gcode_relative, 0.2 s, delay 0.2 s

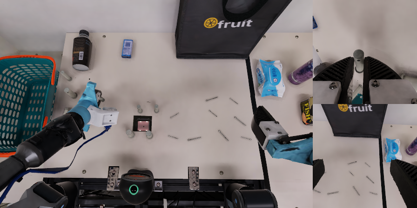R 199 -282 332, 77 2 -64, 4 -100 2, 96. L 319 196 60, 61 -2 -79, -76 27 -59, 13. Camera 107 -24 691, 29 1 -96, 1 -100 -1

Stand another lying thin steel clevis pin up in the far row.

T2 G91 G1 X-4.2 Y-8.0 Z1.0 A-7.0 B0.8 C4.2 S0.0
